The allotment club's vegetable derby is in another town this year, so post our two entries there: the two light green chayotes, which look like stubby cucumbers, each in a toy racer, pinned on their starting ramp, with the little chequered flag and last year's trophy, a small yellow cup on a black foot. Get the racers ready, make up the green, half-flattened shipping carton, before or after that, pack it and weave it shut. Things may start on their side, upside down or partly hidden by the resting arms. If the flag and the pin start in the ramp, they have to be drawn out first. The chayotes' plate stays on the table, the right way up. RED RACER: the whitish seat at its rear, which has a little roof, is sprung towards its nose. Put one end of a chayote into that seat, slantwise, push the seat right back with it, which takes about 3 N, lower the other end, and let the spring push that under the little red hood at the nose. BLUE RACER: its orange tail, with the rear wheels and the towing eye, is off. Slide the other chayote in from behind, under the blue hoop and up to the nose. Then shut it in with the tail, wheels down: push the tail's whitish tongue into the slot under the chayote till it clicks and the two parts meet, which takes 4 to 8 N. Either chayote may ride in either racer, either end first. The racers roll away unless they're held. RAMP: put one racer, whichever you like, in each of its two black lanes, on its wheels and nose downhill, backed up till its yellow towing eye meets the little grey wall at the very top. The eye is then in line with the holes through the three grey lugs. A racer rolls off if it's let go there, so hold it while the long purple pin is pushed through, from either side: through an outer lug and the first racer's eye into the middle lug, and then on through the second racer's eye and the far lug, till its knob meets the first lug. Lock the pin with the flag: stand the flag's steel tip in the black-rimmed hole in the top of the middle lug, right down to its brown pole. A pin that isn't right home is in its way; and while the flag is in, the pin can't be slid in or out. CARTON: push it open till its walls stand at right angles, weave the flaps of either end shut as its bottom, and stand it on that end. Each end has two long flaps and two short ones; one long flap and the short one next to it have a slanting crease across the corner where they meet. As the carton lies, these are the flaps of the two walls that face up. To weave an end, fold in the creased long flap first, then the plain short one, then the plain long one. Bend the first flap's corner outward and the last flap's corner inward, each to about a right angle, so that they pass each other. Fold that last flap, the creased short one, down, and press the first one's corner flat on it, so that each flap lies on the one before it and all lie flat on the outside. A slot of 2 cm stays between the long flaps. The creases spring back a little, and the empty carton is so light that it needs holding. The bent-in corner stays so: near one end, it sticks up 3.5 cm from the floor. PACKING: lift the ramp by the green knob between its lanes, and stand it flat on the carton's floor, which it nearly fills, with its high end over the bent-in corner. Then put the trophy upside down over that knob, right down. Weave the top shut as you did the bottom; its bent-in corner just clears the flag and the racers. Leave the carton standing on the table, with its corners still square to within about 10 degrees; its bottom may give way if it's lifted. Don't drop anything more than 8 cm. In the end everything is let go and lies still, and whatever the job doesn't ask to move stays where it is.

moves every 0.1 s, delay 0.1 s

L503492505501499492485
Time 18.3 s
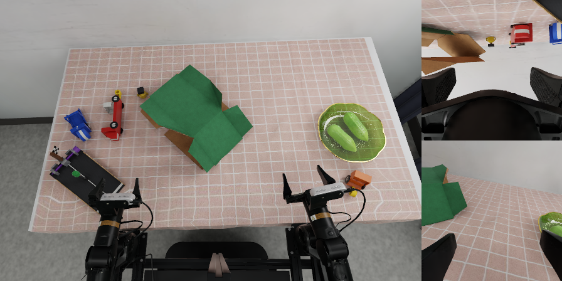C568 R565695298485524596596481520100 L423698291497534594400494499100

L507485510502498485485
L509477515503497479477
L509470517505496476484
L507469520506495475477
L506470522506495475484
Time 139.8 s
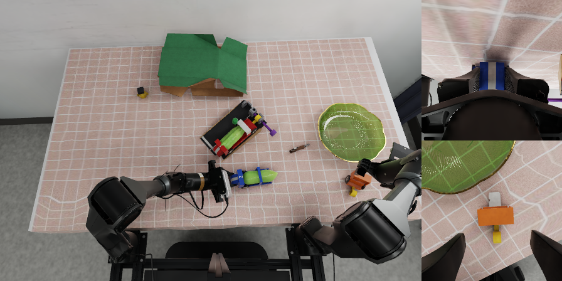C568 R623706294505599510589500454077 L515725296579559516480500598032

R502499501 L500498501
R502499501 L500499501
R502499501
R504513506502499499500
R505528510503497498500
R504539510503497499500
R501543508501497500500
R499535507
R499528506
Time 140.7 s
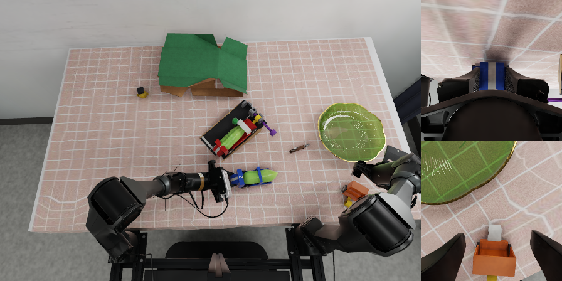C568 R626717296507599512589499455077 L515725296579559516480500598032

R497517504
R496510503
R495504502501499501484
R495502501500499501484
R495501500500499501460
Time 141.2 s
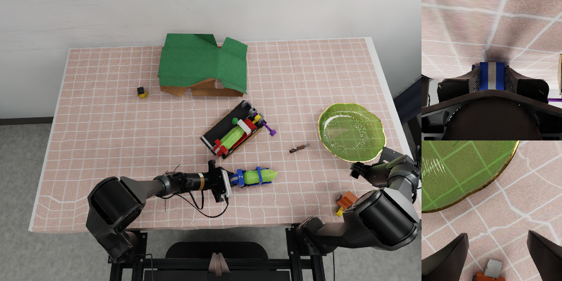C568 R627721297508599512589499455066 L515725296579559516480500598032

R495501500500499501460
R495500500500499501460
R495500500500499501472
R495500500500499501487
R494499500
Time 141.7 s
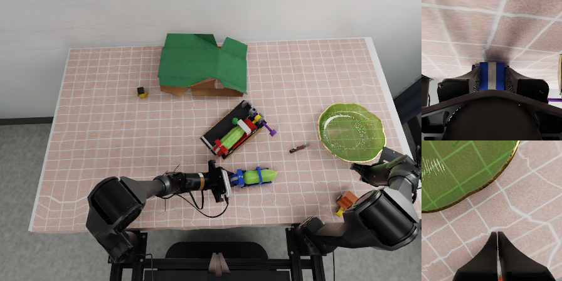C568 R626721297508599512589499455000 L515725296579559516480500598032

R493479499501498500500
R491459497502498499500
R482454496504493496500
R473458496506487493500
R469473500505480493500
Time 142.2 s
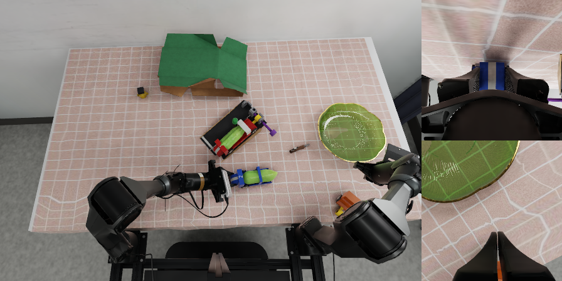C568 R624709296511598516591496458000 L515725296579559516480500598032

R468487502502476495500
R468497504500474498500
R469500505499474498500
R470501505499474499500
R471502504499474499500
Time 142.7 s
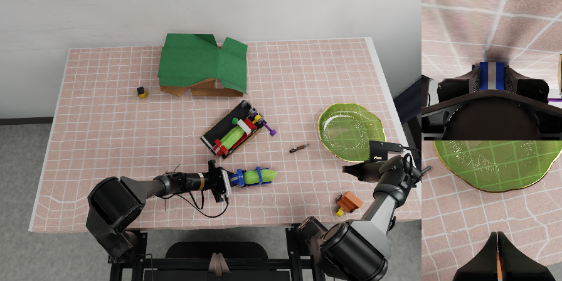C568 R613703298513596524599490489000 L515725296579559516480500598032

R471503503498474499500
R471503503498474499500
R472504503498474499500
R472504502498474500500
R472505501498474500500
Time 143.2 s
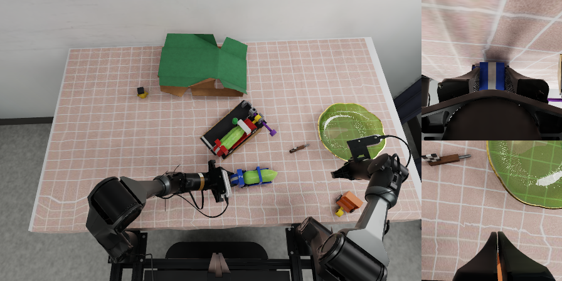C568 R603703300507597525596487524000 L515725296579559516480500598032

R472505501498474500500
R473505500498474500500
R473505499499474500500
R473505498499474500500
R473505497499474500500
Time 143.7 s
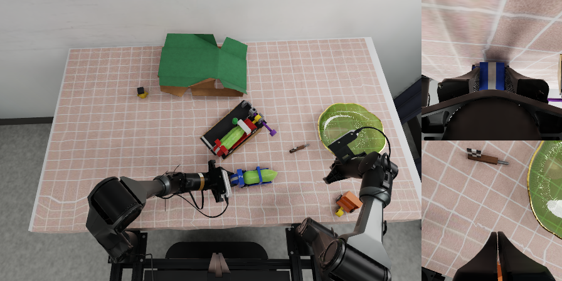C568 R594705302500597525581486557000 L515725296579559516480500598032

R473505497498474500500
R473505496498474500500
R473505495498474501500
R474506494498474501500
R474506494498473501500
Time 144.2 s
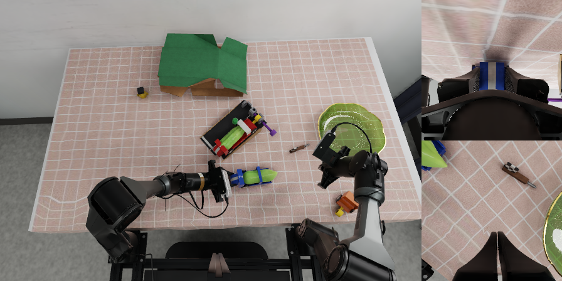C568 R585706302493597523556485581000 L515725296579559516480500598032

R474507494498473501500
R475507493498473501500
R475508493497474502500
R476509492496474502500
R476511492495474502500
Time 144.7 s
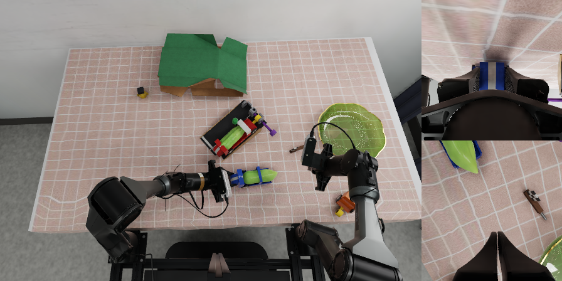C568 R576707302487597519523484596000 L515725296579559516480500598032

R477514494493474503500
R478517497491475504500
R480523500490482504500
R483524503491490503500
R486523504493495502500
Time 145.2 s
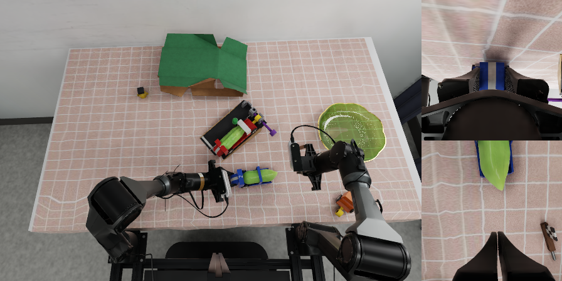C568 R569713301480598504492494600000 L515725296579559516480500598032

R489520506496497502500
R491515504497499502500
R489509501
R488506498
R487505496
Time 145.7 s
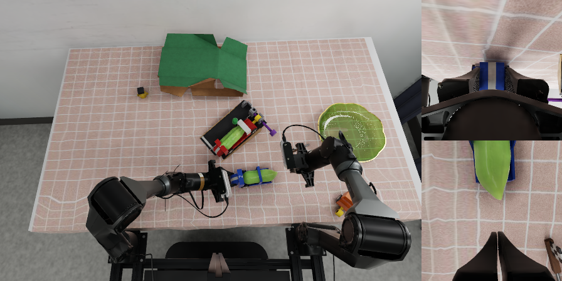C568 R565719303478598500488498599000 L515725296579559516480500598032

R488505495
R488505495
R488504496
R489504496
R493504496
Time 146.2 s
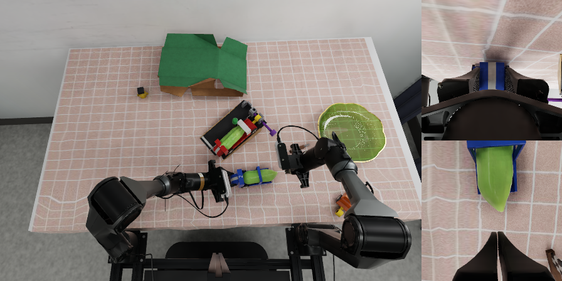C568 R561719302478598499488499599000 L515725296579559516480500598032

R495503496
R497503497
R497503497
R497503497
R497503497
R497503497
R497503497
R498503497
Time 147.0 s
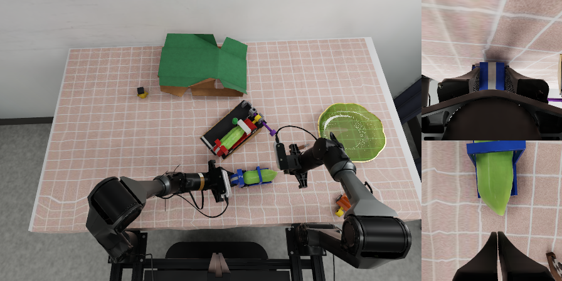C568 R560719302478598498488499599000 L515725296579559516480500598032

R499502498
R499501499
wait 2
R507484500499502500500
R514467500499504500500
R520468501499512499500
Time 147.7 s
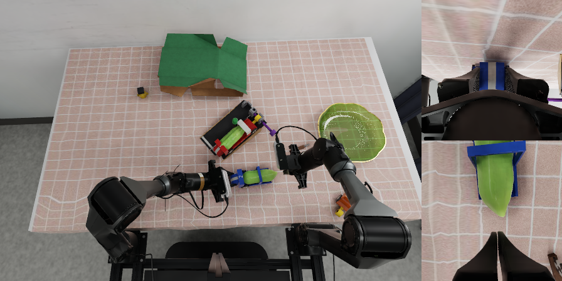C568 R560718302477597498490500599000 L515725296579559516480500598032

R524478500499518497500
R525489500498522497519
R525493500498523497519
R525493500498523497532
R525493499499524497521
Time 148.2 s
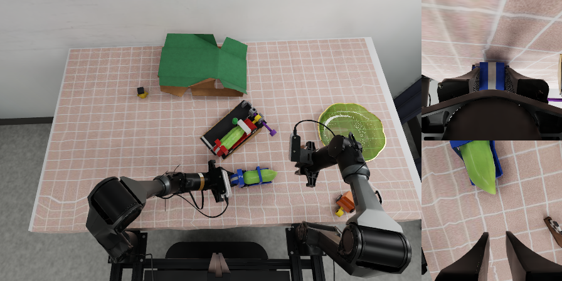C568 R569712302479598501517502599023 L515725296579559516480500598032

R525494498499524497529
R524494497499524497520
R524495495498524497528
R524496494498524497520
R524496493498524498510
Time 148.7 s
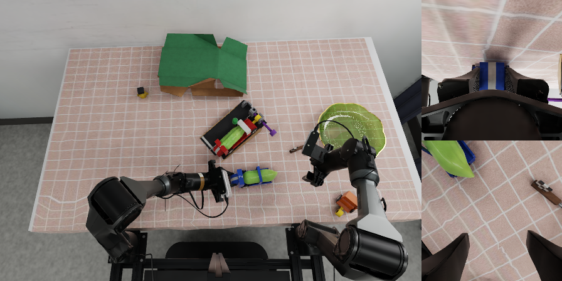C568 R578710302483598506550503587072 L515725296579559516480500598032

R523496492498524498500
R522496491498524498500
R522496489498524498500
R522497488498524498500
R522497488498524498500
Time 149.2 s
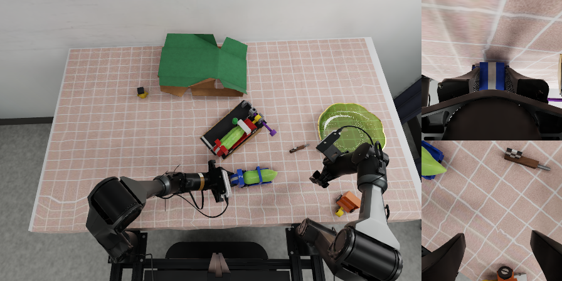C568 R587709300487599510576504564077 L515725296579559516480500598032

R521497487498524498500
R521496487498524498500
R520496486498524498500
R519496485498524498500
R519497484498525498500
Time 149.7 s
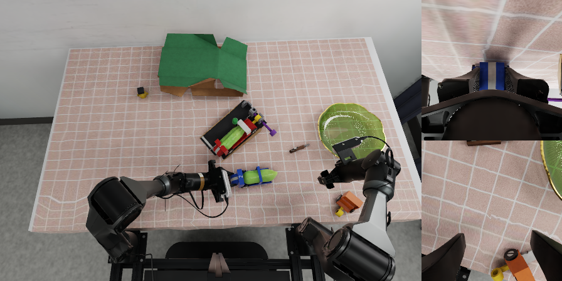C568 R594709296492599512594503534077 L515725296579559516480500598032

R519497484498525499500
R518497484498525499500
R517496483498524498500
R517496482499524498500
R517496482499524498500
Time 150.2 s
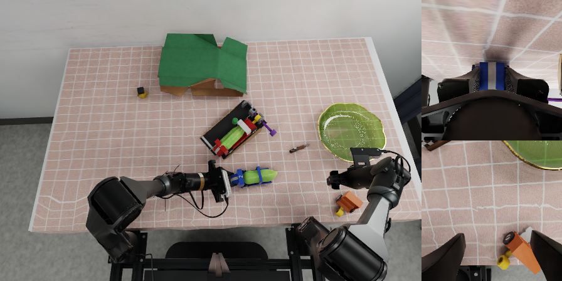C568 R601708291497599512600503499077 L515725296579559516480500598032

R516496481499524499500
R515496481499524499500
R514496480498524499500
R513497480498524498500
R509497485499517498500
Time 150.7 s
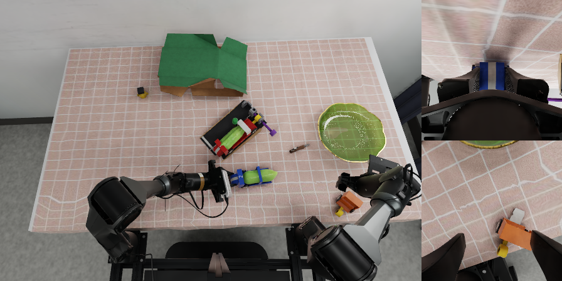C568 R607707284502599512594502465077 L515725296579559516480500598032

R508497486499515498500
R508497486499514499500
R508497486499515499500
R505498489499510499500
R504497490499509499500
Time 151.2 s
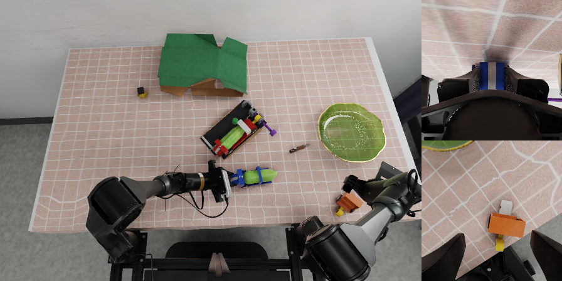C568 R610706280505599511584502445077 L515725296579559516480500598032

R504497489499509499500
R505497488499511499500
R505497487499511498500
R504498488499509499500
R502498491498505499500
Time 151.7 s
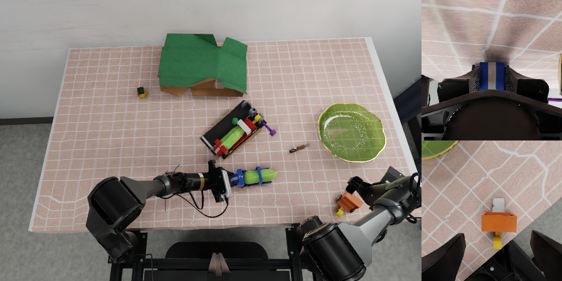C568 R612706278507599510575501434077 L515725296579559516480500598032

R501498494498502499500
R501498495
R500498496
R500498496
R500498496
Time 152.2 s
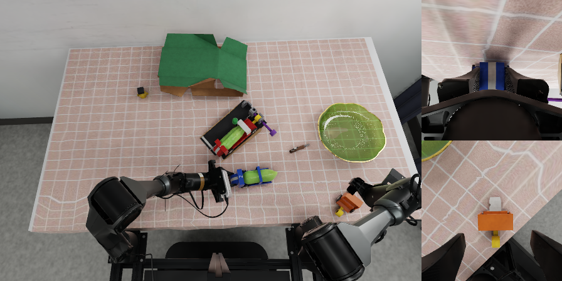C568 R612706277508599509573501432077 L515725296579559516480500598032

R500498496
R500498496
R500498496
R500499497
R500498497
R500499497
R500499497
R500499498
R500499497
R500499497
R500499497
R500499497
R500499497
R500499498
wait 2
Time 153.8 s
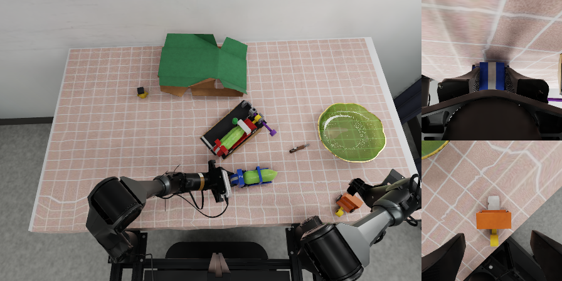C568 R612706276508599509573500432077 L515725296579559516480500598032

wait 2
R499509501501501499500
R498518502501502498500
R499524503501502498500
R503523505502502497500
R504517505502501498500
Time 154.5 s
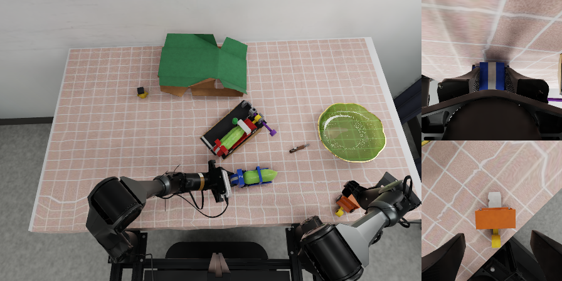C568 R611711275508599508572500431077 L515725296579559516480500598032

R504515505
R504514505
R503513505
R503512505
R502509504
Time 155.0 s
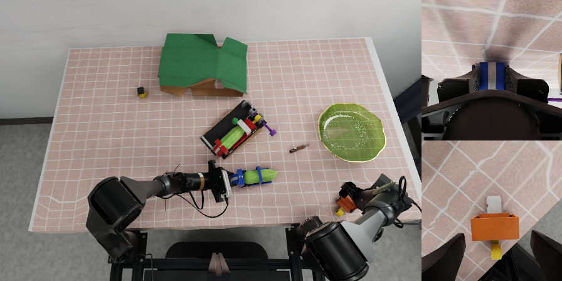C568 R611716276510599509572499430077 L515725296579559516480500598032

R503509504
R502510504
R502511504
R502508504
R502505504
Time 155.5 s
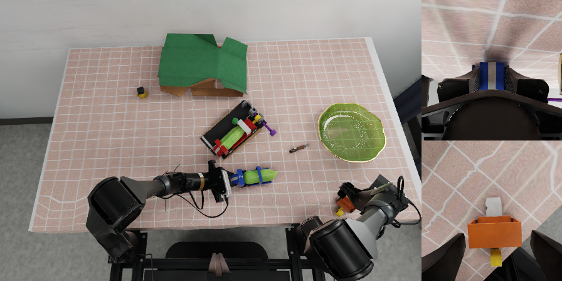C568 R612720276510599508572499430077 L515725296579559516480500598032

R501503504
R501503504
R501503503
R501503503
R501503503
R501502504
R501502504
R501502503
R501502503
R501502503
R501502503
R501502503
R501502503
R501502504
R501502504
R501502503
R501502503
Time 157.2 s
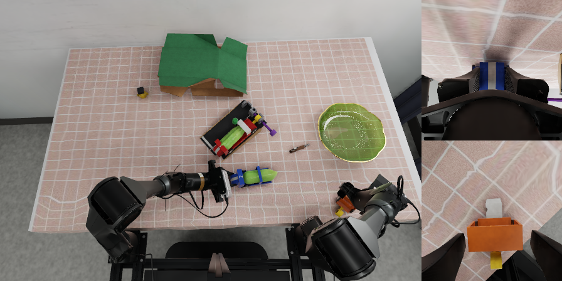C568 R612720276510599508572499430077 L515725296579559516480500598032

R501501502
R501501502
R500502502
R500501502
R500501502
R500501502
R500501502
R500502503501500500491
R500503504501500500491
R500503505500500500491
R500503505500501500495
R501502504500501500493
R501501502501501500495
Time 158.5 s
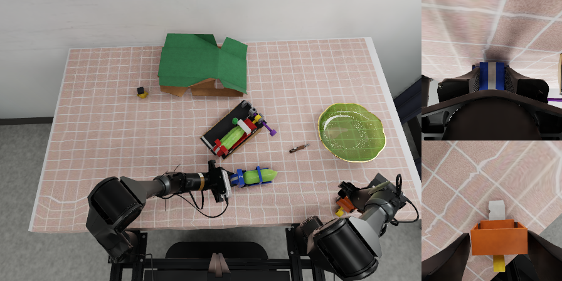C568 R612721277510599509572499430063 L515725296579559516480500598032

R502501501
R501501501
R501501501
hold
R501501501500500500495
R501501501500500500495
hold
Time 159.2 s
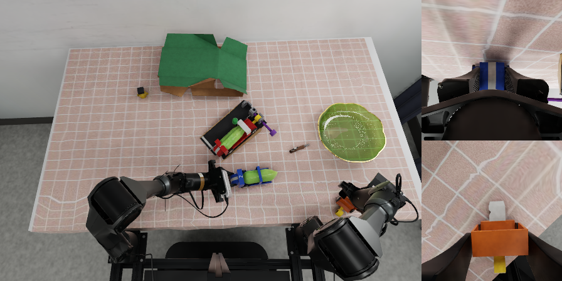C568 R612721278510599509571499430057 L515725296579559516480500598032

hold
hold
hold
R501500501500500499495
R501500501500500499495
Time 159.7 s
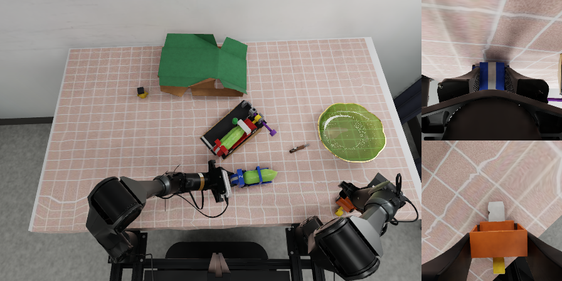C568 R612721278510599509571499430055 L515725296579559516480500598032

hold
hold
hold
R500500499500500500486
hold
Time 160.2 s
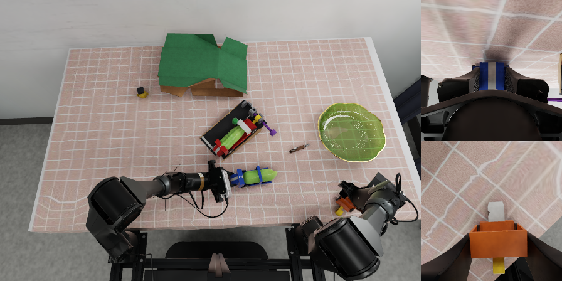C568 R612721278510599509571499430055 L515725296579559516480500598032

hold
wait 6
R499489501500497500490
R498477503500495500490
R495477508499488501490
R492482512499481501490
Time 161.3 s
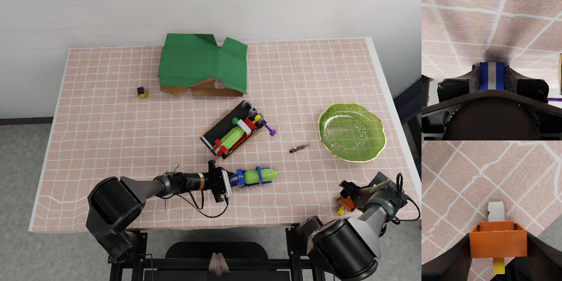C568 R612718278510599509574499432055 L515725296579559516480500598032

R490489514499477501490
R490492516500476500490
R489493517500475501490
R488494517500475501490
R487495516500475501490
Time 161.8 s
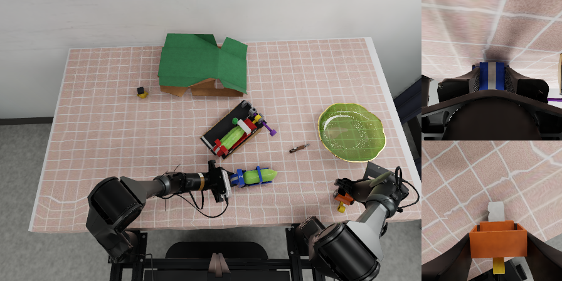C568 R608715283506599510591499459055 L515725296579559516480500598032

R487496516500476502490
R486496515500476502490
R486496515500475502490
R485496515500475502490
R485496515500475502490
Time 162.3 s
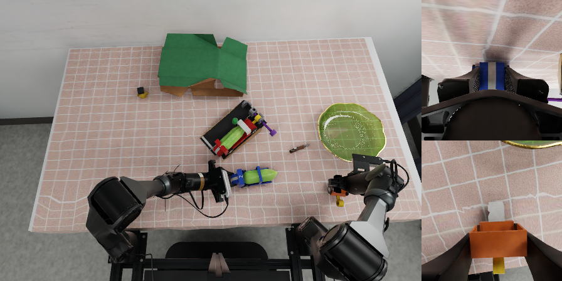C568 R603715289501599511600500492055 L515725296579559516480500598032

R485497514500475502490
R484497513500475502490
R484497513500475502490
R483497513500476502490
R482497512501476502490
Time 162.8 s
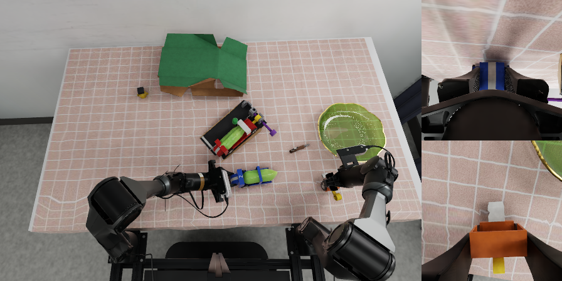C568 R598715294496599510596501527055 L515725296579559516480500598032

R482497512501475502490
R482497511501475502490
R481498511501475502490
R481498510501475502490
R480498509500475502490
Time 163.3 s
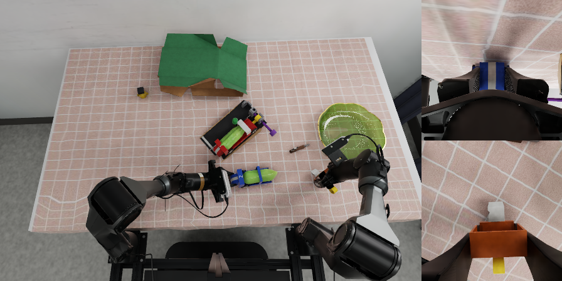C568 R591715298491599509581502558055 L515725296579559516480500598032

R480498509501475503490
R480498509501476503490
R480499508501476503490
R479499507501475503490
R479499506501475503490
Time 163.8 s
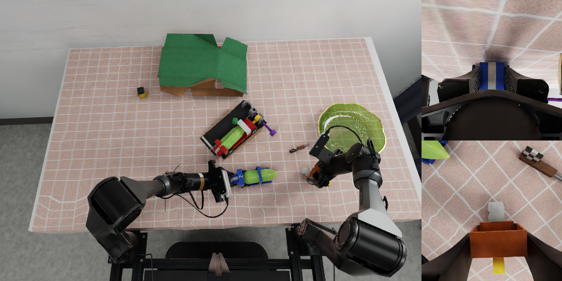C568 R584716301486599507557502582055 L515725296579559516480500598032

R478499506501475503490
R478499506501475503490
R478499505501475503490
R478499504501476503490
R478499503501476504490
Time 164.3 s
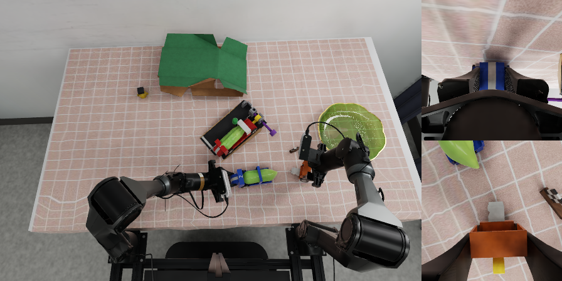C568 R577717303482598503525502597055 L515725296579559516480500598032

R477499503501475504490
R477499502501475504490
R477502501501480503490
R479504500500486503490
R482505500500491502490
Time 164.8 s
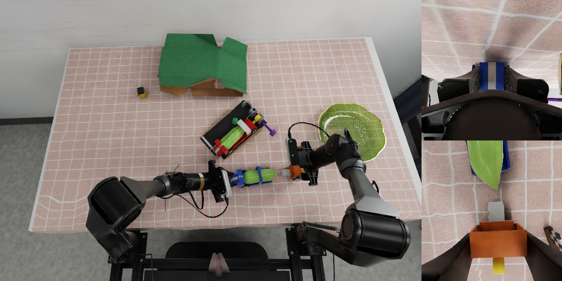C568 R568718304479598499493500600055 L515725296579559516480500598032

R485505500500493502490
R486504499500496502490
R487503498
R488503498
R489503497
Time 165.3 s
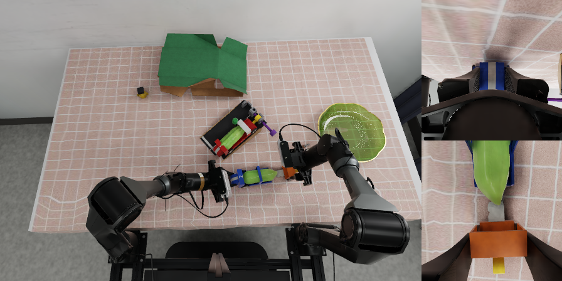C568 R564720304478597498485499599055 L515725296579559516480500598032

R489503498
R492502498
R494501499
R496500499
R496500499
